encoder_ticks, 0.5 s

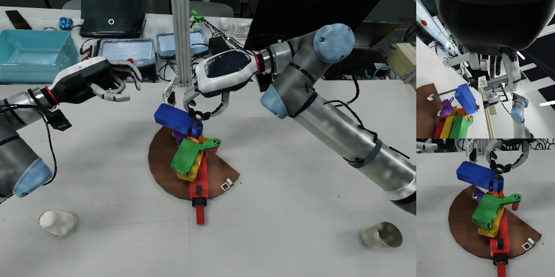R joints 61 -41 80 -163 -142 -93, 610 -64 294, -48 26 -84, 10 96 24, 65, tips -29 98 197, -28 176 197, -52 159 185, -19 106 114, -62 116 85. L joints -53 -117 -101 5 95 29, 631 133 366, -32 -87 37, -93 37 7, 59, tips -66 -93 182, -64 -171 185, -84 -159 173, -37 -102 119, -79 -117 77. Camera 186 -29 844, 50 -7 -86, -6 -100 5
2743,1576,2964,196,427,988,65,-29,98,197,-28,176,197,-52,159,185,-19,106,114,-62,116,85,1448,719,893,2106,3128,2378,59,-66,-93,182,-64,-171,185,-84,-159,173,-37,-102,119,-79,-117,77

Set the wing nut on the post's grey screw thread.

2739,1575,2957,200,429,983,18,-29,97,197,-28,176,197,-52,159,185,-18,106,114,-62,116,85,1448,719,893,2106,3128,2378,60,-66,-94,181,-64,-170,185,-84,-159,173,-37,-102,119,-79,-117,77
